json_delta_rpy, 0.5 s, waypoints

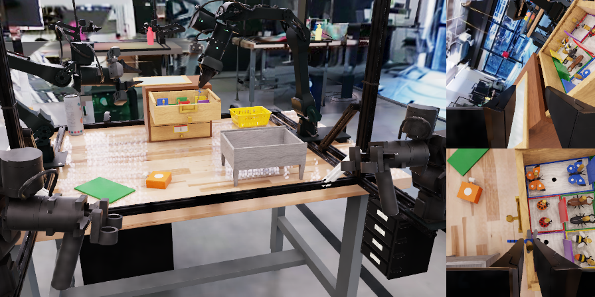R -33 -48 245, -4 43 -90, 99 -12 -10, 7. L 71 139 259, 28 -95 -10, -45 -4 -89, 30. Camera -1255 228 503, 90 -26 -36, -27 -96 0

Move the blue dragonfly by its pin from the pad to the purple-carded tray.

{"right": {"position": {"x": 26.0, "y": -6.5, "z": -21.4}, "rotation": {"roll": -10.5, "pitch": -3.9, "yaw": 6.4}, "grip": 0.06}, "left": {"position": {"x": 62.4, "y": 30.7, "z": -16.0}, "rotation": {"roll": 0.2, "pitch": -12.4, "yaw": -8.4}}}
